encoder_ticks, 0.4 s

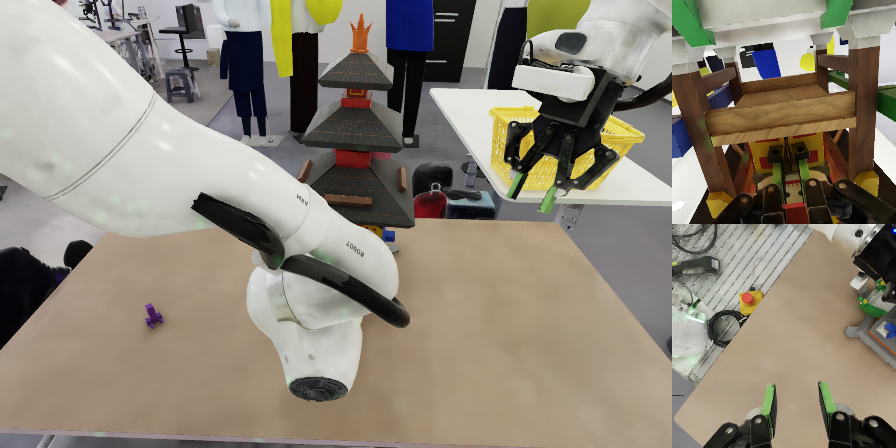R joints 40 -27 -23 -122 11 90 -110, 353 -248 315, -25 28 -93, 75 66 0, 42. L joints -33 8 -25 -139 125 108 30, 478 2 170, 99 -10 -2, 10 100 0, 16. Camera -101 18 577, 82 1 -57, 3 -100 2
2501,1746,1782,657,2172,3068,798,42,1673,2140,1765,463,3466,3275,2386,16

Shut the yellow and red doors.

2501,1746,1782,657,2172,3068,798,42,1671,2141,1764,461,3467,3272,2386,16
